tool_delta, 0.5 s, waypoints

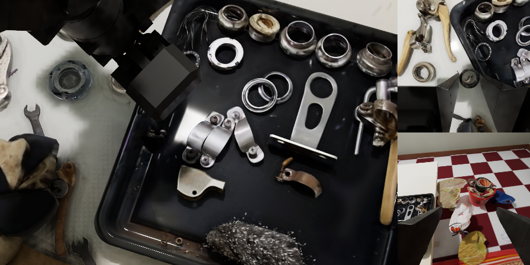R 365 474 47, 33 62 71, 90 0 -43, 85. L -71 693 315, 16 97 16, 70 1 -72, 29. Camera 749, 0 95 31, 100 0 0

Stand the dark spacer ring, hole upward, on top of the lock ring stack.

R500500500500500500500 L441454507501500495495
